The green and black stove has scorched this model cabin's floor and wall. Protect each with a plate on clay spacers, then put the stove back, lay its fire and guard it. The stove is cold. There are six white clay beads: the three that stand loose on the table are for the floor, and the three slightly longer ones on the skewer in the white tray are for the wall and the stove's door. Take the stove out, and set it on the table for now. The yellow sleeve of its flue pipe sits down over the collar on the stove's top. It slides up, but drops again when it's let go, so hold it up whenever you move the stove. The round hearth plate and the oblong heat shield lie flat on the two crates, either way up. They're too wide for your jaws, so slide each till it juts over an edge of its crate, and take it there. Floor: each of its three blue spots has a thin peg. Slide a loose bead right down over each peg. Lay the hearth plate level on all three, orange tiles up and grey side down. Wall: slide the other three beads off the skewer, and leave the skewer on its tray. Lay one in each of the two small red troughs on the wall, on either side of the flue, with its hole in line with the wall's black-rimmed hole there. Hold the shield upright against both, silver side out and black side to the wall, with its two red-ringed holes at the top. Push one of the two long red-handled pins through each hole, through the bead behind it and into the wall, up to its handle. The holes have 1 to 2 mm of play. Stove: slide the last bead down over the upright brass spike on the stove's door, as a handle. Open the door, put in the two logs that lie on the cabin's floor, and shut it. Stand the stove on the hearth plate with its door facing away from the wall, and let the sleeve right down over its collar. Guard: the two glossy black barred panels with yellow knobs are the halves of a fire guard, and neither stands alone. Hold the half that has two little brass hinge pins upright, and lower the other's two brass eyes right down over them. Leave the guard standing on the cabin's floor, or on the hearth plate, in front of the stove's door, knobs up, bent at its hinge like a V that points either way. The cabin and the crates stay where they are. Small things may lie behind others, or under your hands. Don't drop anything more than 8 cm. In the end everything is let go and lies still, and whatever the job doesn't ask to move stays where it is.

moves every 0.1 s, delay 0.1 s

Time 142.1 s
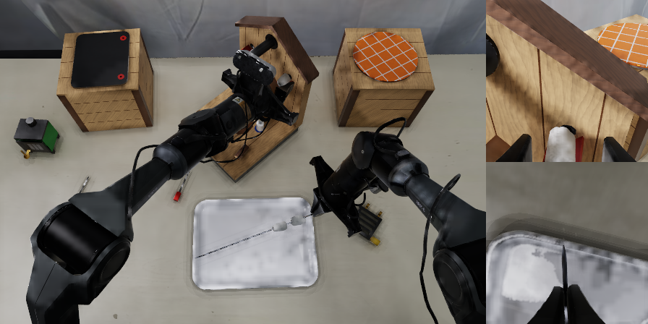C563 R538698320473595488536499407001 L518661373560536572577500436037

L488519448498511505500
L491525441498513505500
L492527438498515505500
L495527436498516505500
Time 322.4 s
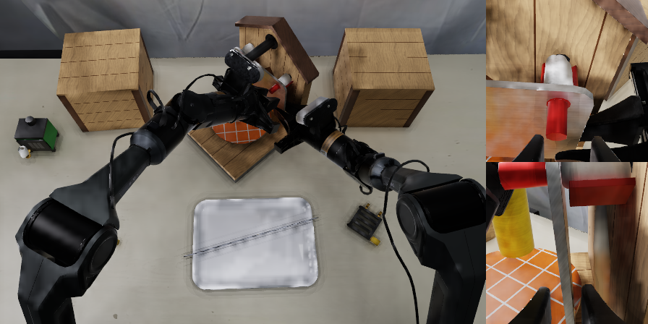C563 R521683374435520573575503566016 L512668369566554552566490426023

R512487475498499499500 L464499487501493503500
R503481467493500498506 L453505490501487506510
R498477460487502498506 L445511491502484509510
R496479457483506497508 L437513493503482511512
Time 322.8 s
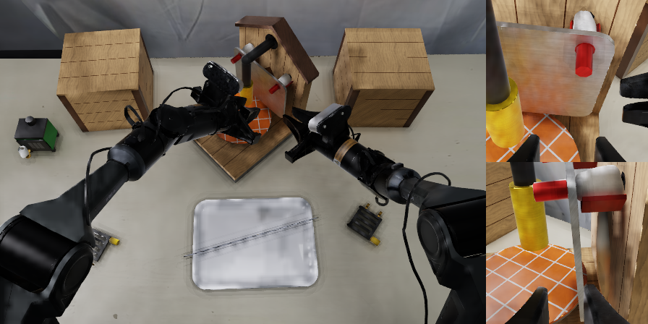C563 R524676364436524573576505565021 L500671365557558559574495433032

R497483457482509496506 L434514494503481511507
R499489462482511495508 L433514495504481511510
R503493468483514494506 L433513495505482510508
R505495478484516494509 L431512495506482510512
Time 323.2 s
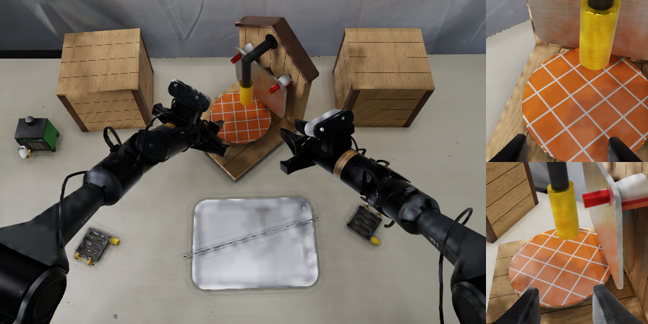C563 R523669351445540573582513555031 L479677362536562570586508449045

R506495484486518493506 L430511494507483510508
R504492495489520494509 L429510494508483510512
R501486503492521494507 L429509494510484510509
R496482512495522494507 L430508493511485509514
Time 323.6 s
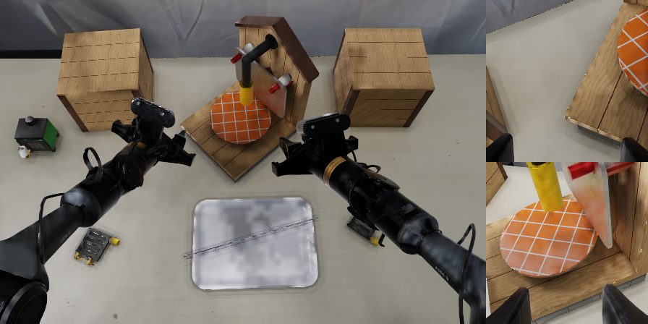C563 R523668348463555575593513535043 L456682360514560579592521467061

R492481518497523494500 L430507493511486508510
R485486526499524494500 L430506493512488506516
R481490530501524493500 L431506493513489505512
R474496534504524494500 L433507494513490502512
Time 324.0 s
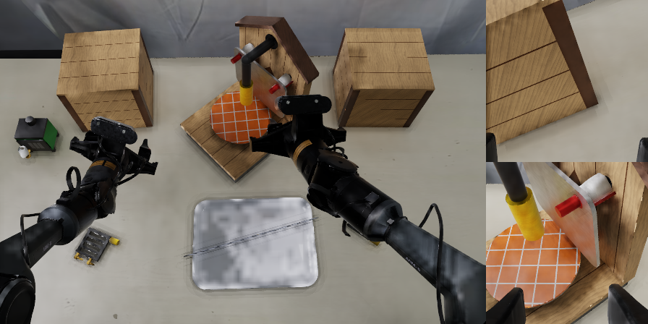C563 R517662355486557581599509511046 L432685357497551586594532485081

R470499536506524494500 L434512495513492499507
R467506536508523494500 L435516496512494494500
R467512535510521494500 L437518497512495490500
R476514527510517495500 L440518497511497486500
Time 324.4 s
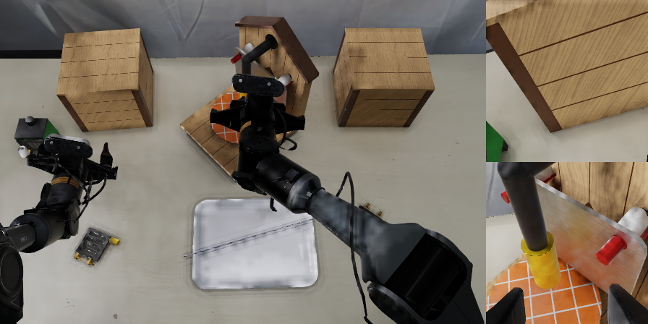C563 R504665367509552585599503488046 L409690357489539591596529499087

R484513520509513496500 L441519496511498483500
R494505511506508497500 L443517494512499482500
R499498505504505498500 L445515493512499482500
R502494502503503499500 L458510493510499486500
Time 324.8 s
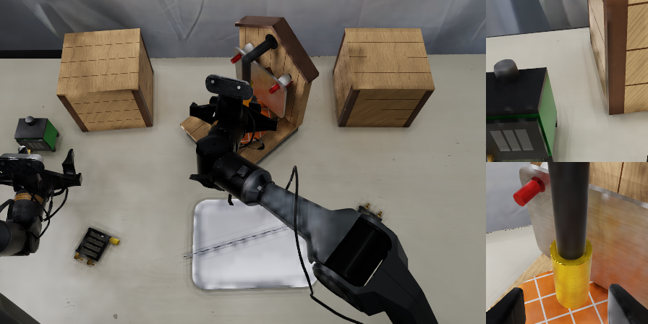C563 R499670372518547586598501479046 L389698355492530595599510505087

R502493501502502499500 L469507493508500489500
R502494501 L484502496505501494500
R502495500 L493499498503501497500
R502496500 L499498499
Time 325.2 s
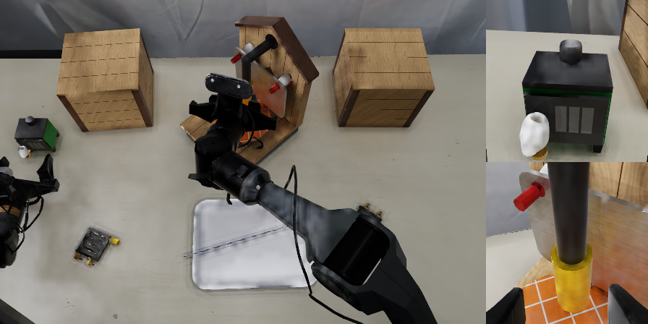C563 R499669372518546587598502478046 L381700353494526597600500506087

R502496500 L499498499
R502496500 L499498499
R502496500
R502496500
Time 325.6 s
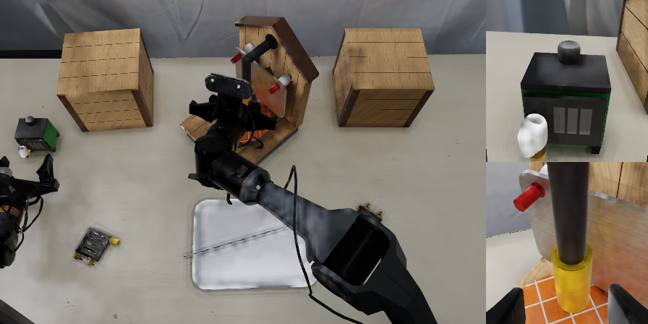C563 R499669372519546587598502478046 L381700353494525597600500506087

R501497500
hold
hold
hold
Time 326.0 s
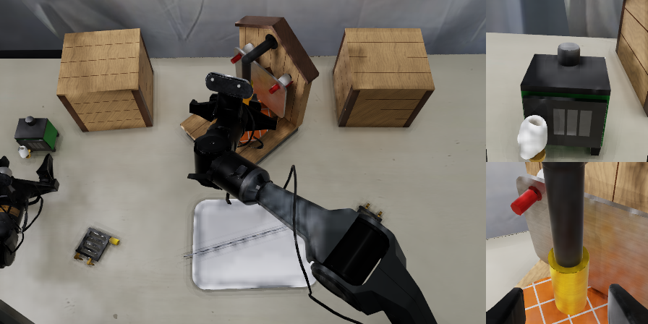C563 R500669372519546587597502477046 L381700353495524597600500506087

hold
hold
hold
hold
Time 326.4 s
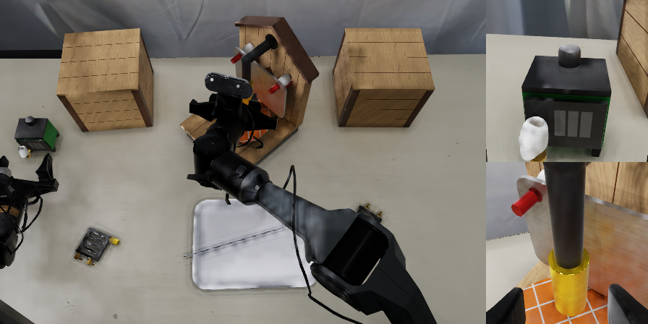C563 R500669372520545587597501477046 L381700353494524597600500506087

hold
R502503506 L500504510501501500500
R504506513 L499507519501502500500
R506508519 L497510528502503500500
R507509522 L498510533503504500500
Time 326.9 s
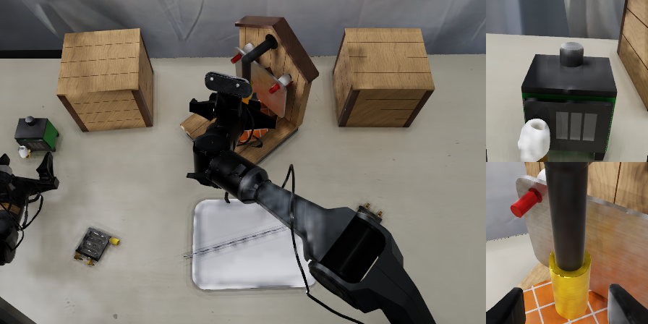C563 R501670374521545587597501476046 L380702357496523597600499504087

R506508521 L499510532503503500500
R504507518 L500508530502502500500
R502505514 L501505524
R501503511 L500504520501500500500
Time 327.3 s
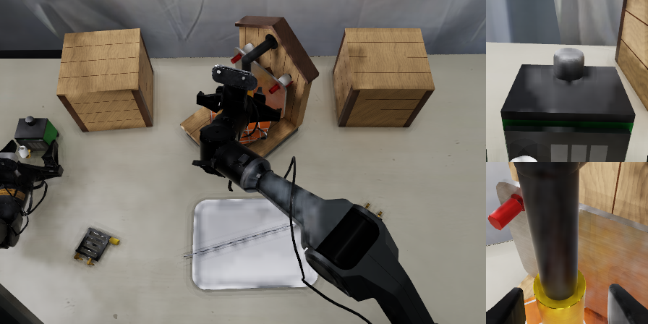C563 R503673380522545586597501475046 L380704367500519598600500500087

R500501507 L499504514
R499500505 L498504511
R499500503 L498503507
R499500503 L498502505
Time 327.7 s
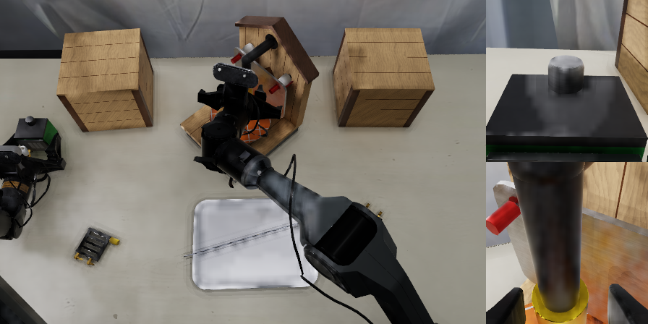C563 R503673381522545587597501475046 L380705370501518598600500499087

R500500503501499500492 L498502503
R500500503501499500492 L499502503
R500500502500499500485 L499502502
R499501502500499501485 L499501502
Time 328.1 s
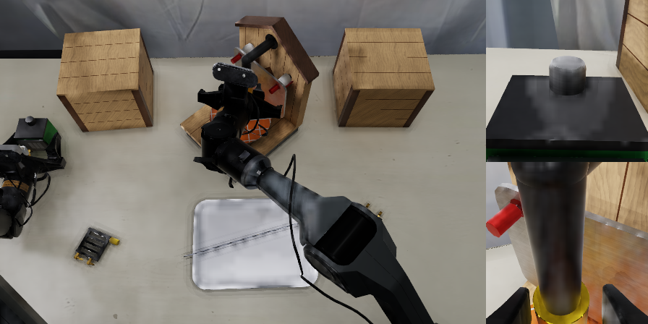C563 R503673381522544587597500475034 L380705371501518598600499499087

R499501502500499501485 L499501502
R500501502500499501485 L499501502
R500501502500499501492 L499501502
R500501502500499501492 L499501502
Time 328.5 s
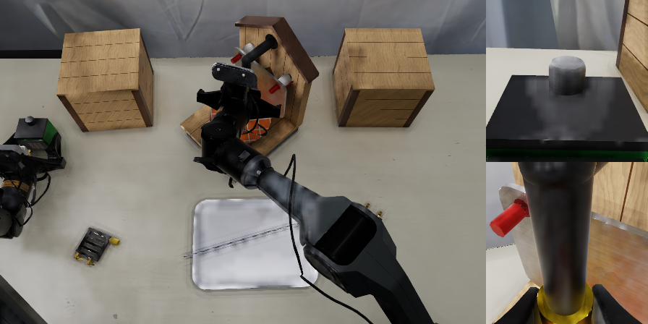C563 R502673381521544587597500476028 L380705371501518598600499500087

R500501502500499501492 L499501502
L499500501
L499499501500499500492
R501501501 L499499501500499500492
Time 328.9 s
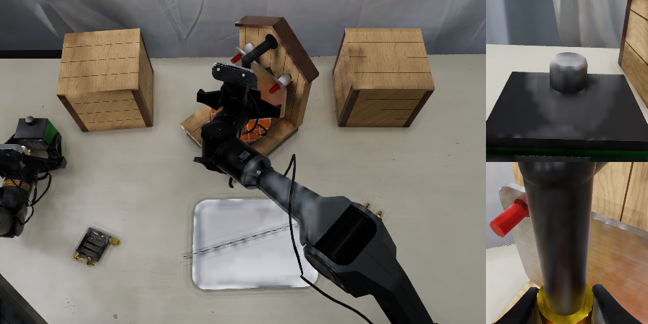C563 R502673381521544587597500476028 L380706371500519598600499500084

L499499501500500500485
R501501501 L500499500500500501485
L500499500500500501485
L500499500500500501485
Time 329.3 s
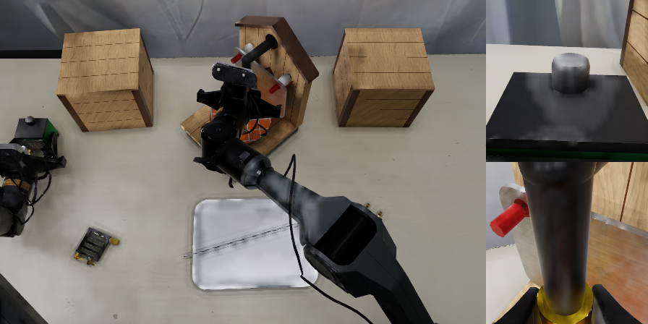C563 R502673381521544587597500476028 L380706371499519598600499501064

L500499500500500501485
R501501501 L500499500500500501492
L500499500500500501492
L500499500500500501492
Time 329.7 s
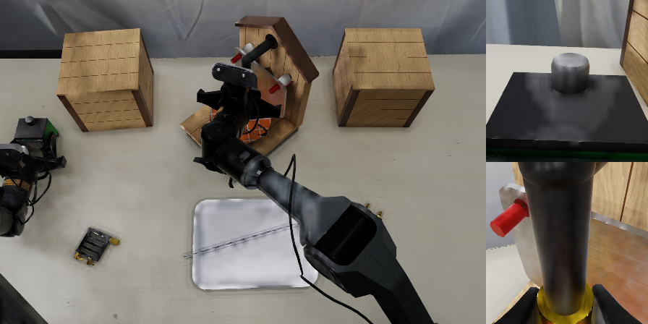C563 R502673381521544587597500476028 L380706371499519598600499501064

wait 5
R501493501
R501486500
R501478500
R501470500
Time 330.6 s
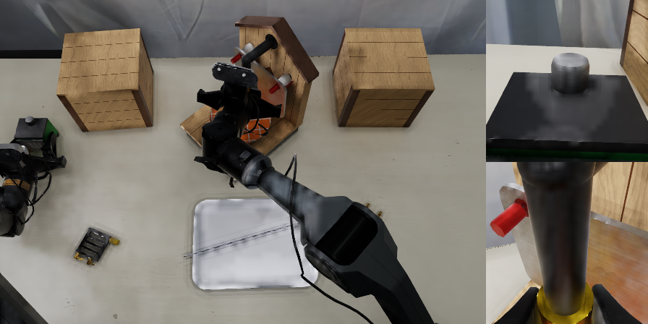C563 R502673381520545587597501477028 L380706371499519598600499501064

R502463500
R502459500
R502459500
R501461500
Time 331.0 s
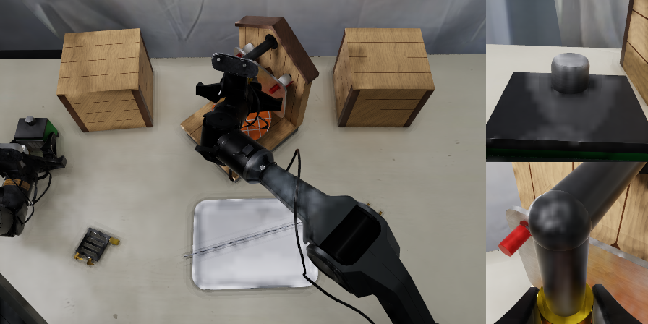C563 R502666381520547586597500477028 L380706371499519598600500501064

R501469500
R501477500
R501482500
R501483500
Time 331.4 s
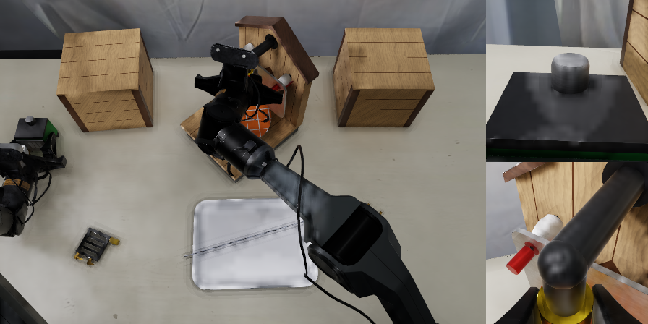C563 R502663381521547586597500476028 L380706371499519598600500501064

R501483500
R501483500
R501483500
R501483500
R501485500
R501488500
R500492501
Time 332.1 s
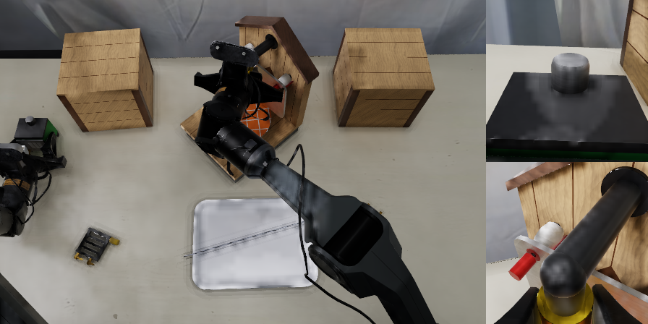C563 R502660381520546586597501477028 L380706371499519598600500501064

R500494500
R500495500
R500496501
R500496501
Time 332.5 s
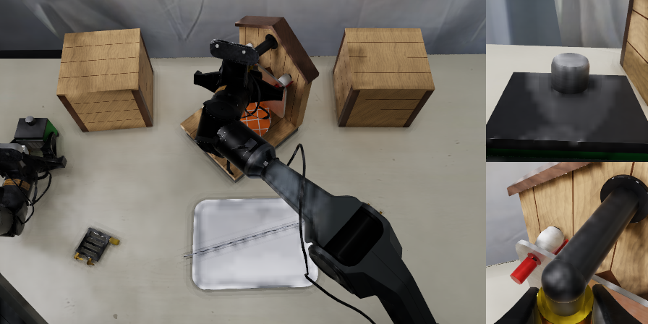C563 R502659381521546586597501477028 L380706371499520598600500501064

R500496500
R500497501
R500497501
R500497501
R500498501
R500498501
R500498500
hold
hold
R500498501
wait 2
L500490500
L500479500
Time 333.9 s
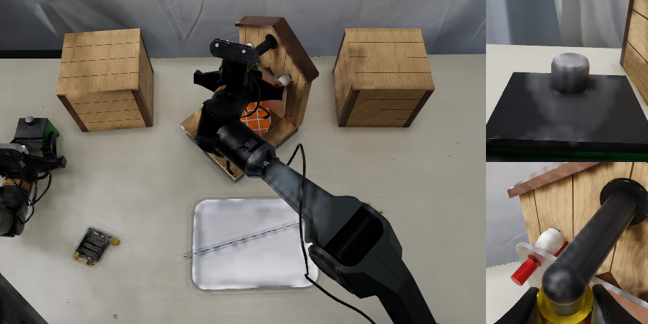C563 R502659381521546587597501477028 L380706371499520598600500501064

L502469500
L504458502503502500490
L512452502505504501490
L519452502505506502490
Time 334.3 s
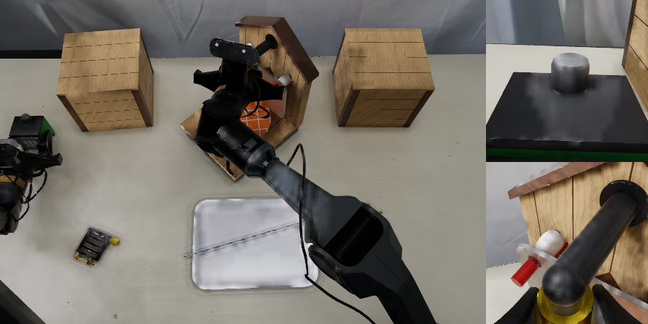C563 R502659381521545587597501476028 L380698370498524597600501502064

L531460501505509505490
L540467500504511506490
L534475501504509505490
L535479500504510506490
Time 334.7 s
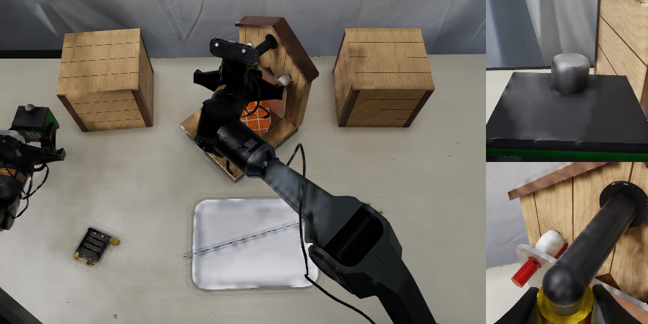C563 R502658381521545587597501476028 L390690369505524597600505493064

L538480499505511507490
L532481499505509506490
L536481500506511505490
L540479499506512505490
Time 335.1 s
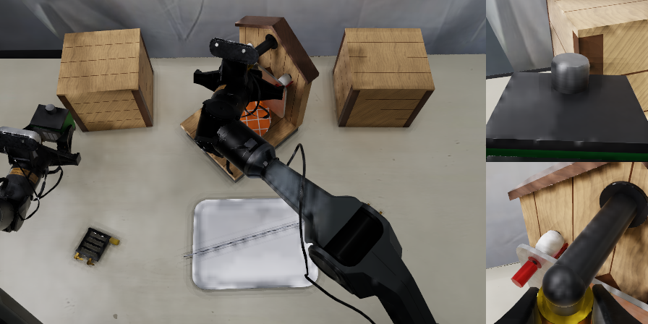C563 R502658381521545587597501476028 L399689367512525596598512484064

L534479500507510504490
L538478500507511503490
L541478500507512503490
L534479500507510502490
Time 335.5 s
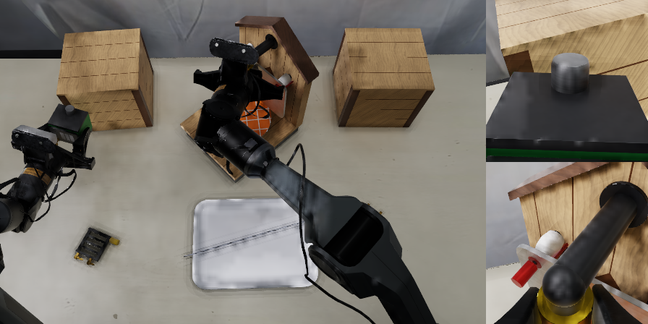C563 R502658381521545587597501476028 L410687366521526594595516475064

L538479500507511501490
L541479499507512501490
L535480500507510500490
L538479500507511499490
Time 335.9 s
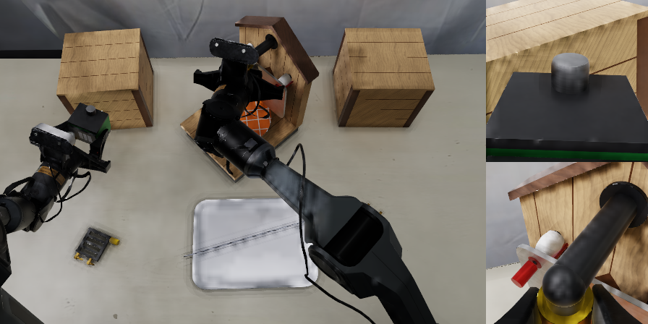C563 R502658381521545587597501476028 L422686365530525592592519465064

L541479500507512498490
L535479500506510498490
L539479500506511497490
L542479499505511496490
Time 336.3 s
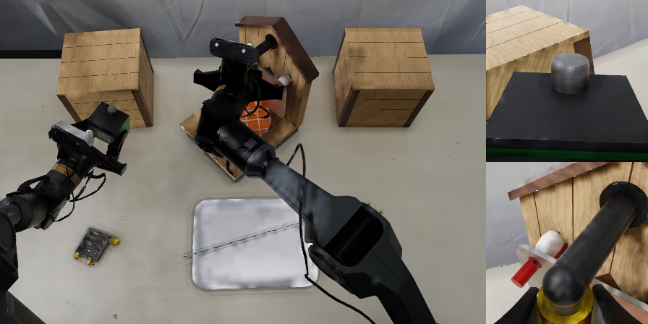C563 R502658381521545587597501476028 L432684364538525589588520457064

L535481500505510496490
L538481499504510495490
L541482499503511494490
L535481500503509495490
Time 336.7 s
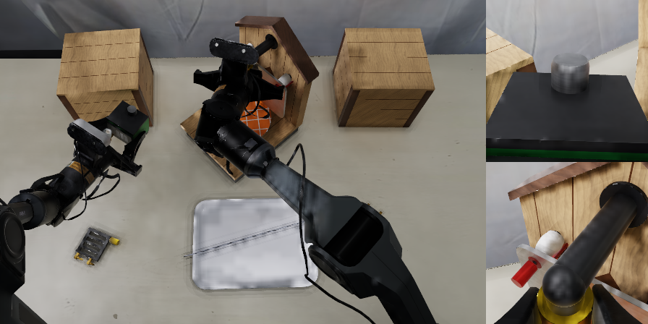C563 R502658381521545587597501476028 L444683363547524585584518448064

L537481500503510494490
L540480501502510494490
L533480502503508494490
L536480501502509493490
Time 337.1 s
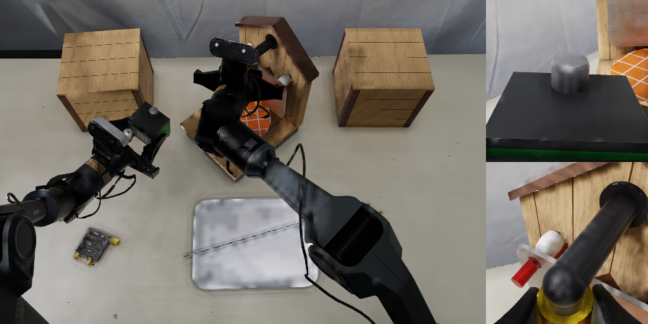C563 R502658381521545587597501476028 L455682362556524579579514440064

L540480501501509493490
L534480501501508493490
L537481500501509493490
L539480499500509492490
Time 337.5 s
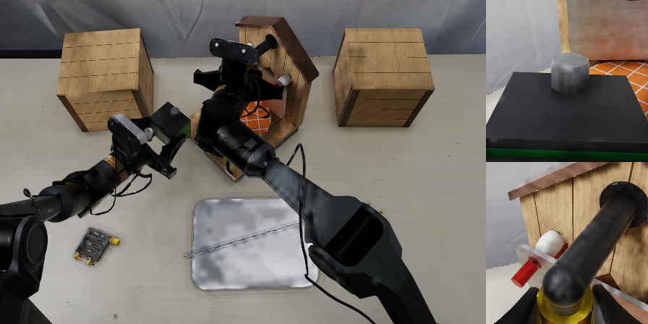C563 R502658381521545587597501476028 L465681361563524574575508434064

L534481500500508493490
L532485499500507493490
L528488500500506494490
L526489501500505494490
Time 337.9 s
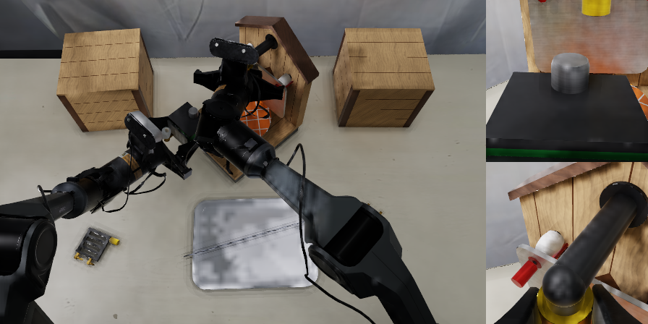C563 R502658381521545587597501476028 L475679359569524569570503429064

L520494504501504494490
L515497505501502495490
L511498506502501495490
L509493506503501495490
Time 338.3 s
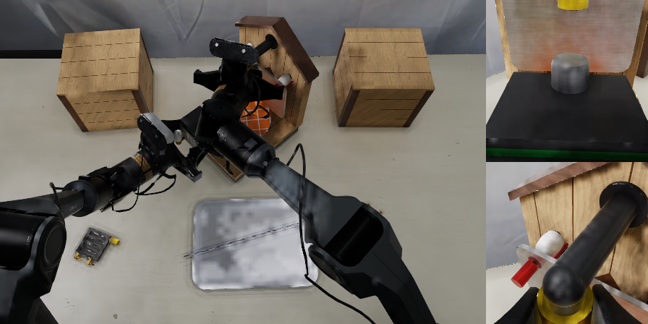C563 R502658381521545587597501476028 L479682359571525566569499427064

L507492507504502495490
L507492507505502495490
L507492507505501495490
L507492507505501495490
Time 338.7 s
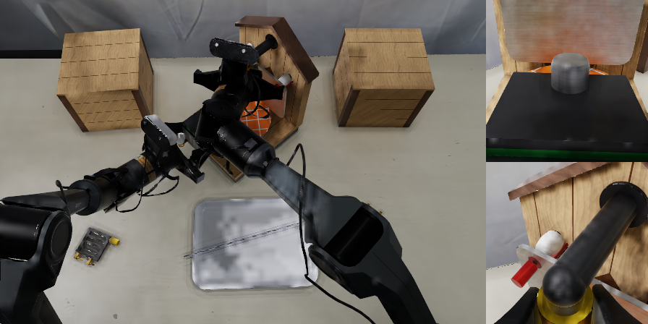C563 R502658381521545587597501476028 L480685359571526566568499427064

L507489506505501495490
L507487505505502495490
L506485505505502495490
L506484505505502495490
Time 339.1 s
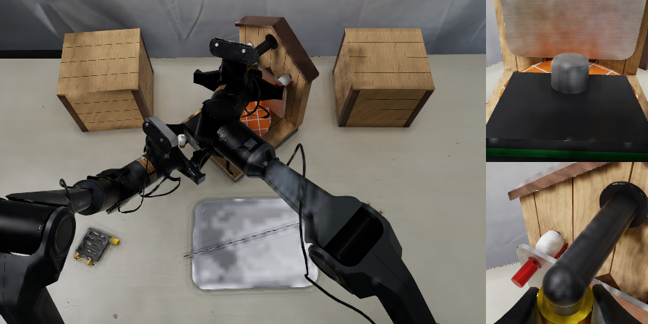C563 R502658381521545587597501476028 L480687360571526566569499427064

L506484505505501495490
L506484505504501495490
L506484505504502495490
L506485505504502495490
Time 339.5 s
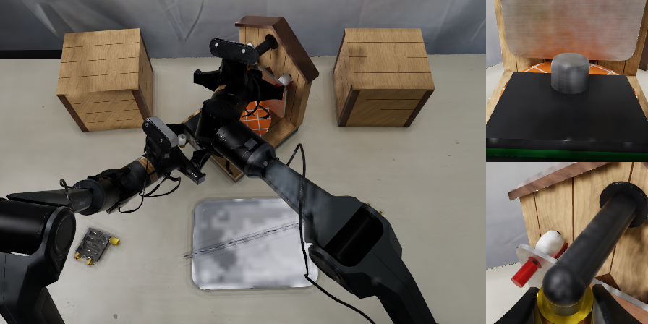C563 R502658381521545587597501476028 L480686360571525566569499427064

L506485505504501495490
L506485504504502495490
L506485504504502496490
L505485504504502496490
L506485504504502495490
L506485504504501495490
L505485504504502496490
L506486504504502496490
L506485504504501495490
L506485504504502495490
L506485504504502496490
L505485504504502496490
L505486504504501495490
L505485504504501495490
L506485504504502496490
L506486504504502496490
L505485504504501495490
L505485504504501495490
L506485504504502496490
L505485504504502496490
L505486504504502495490
L505485504504501495490
L505485504504501496490
L506485504504502496490
L505486504504502495490
L505486504504502495490
L505485504504502496490
L505485504504501496490
L505486504504501495490
L505486504504502496490
L505485504504502496490
L505485504504501495490
L505486504504501495490
L505485504504502496490
L506485504504502496490
L505486504504501495490
L505486504504501495490
L505486504504502496490
L505485504504502496490
L505485504504501495490
L505485504504501495490
L505486504504502496490
L506486504504502496490
L505485504504501496490
L505485504504502496490
L505486504504502496490
L505486504504501495490
L505485504504501495490
L506482504506502494490
L506480504507502493490
L506477505508503492490
L505477505508502491490
L504479505507502493490
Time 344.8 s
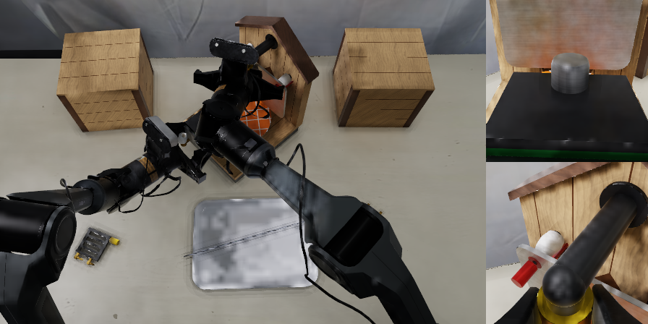C563 R502658381521545587597501476028 L481684360572521566567499426064

L504482505506502494490
L503484505505501495490
L503484505505501495490
L503484505505501495490
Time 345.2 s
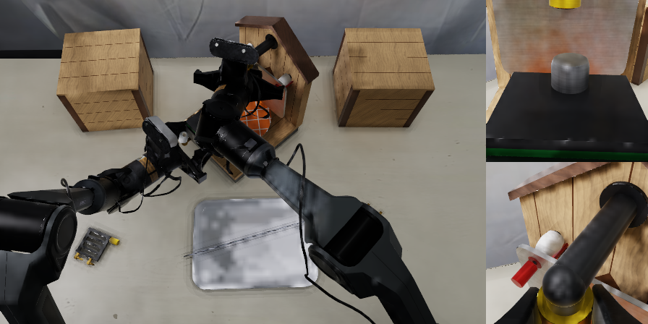C563 R502658381521545587597501476028 L482684360573519566567500426064

L503484505504501495490
L503485505504501495490
L503485505504501495490
L503485505505501495490
L503485505505501495490
L503485505504501495490
L502484505504501495490
L503485505504501495490
L503485505504501495490
L503485505504501496490
L508484510504501495490
L513484515504501495490
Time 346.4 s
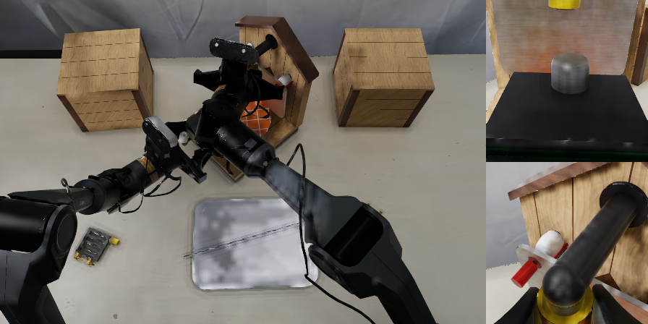C563 R502658381521545587597501476028 L482683360573519566567500426064

L516484520504500496490
L519486521503500496490
L520487521503500496490
L520487521503500495490
